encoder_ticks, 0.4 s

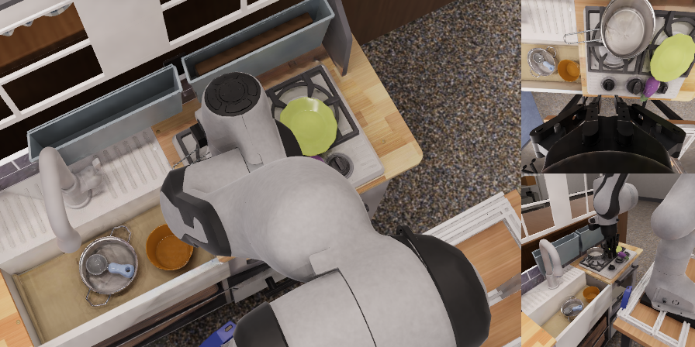R joints -10 -18 4 -173 0 146 -54, 268 -32 91, -15 0 -99, 5 -100 -1, 27. Camera -61 124 1433, 26 -13 -96, -46 -89 0
1940,1841,2092,83,2052,3714,1432,27

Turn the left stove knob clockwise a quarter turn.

1934,1987,2085,86,2025,3870,1393,27
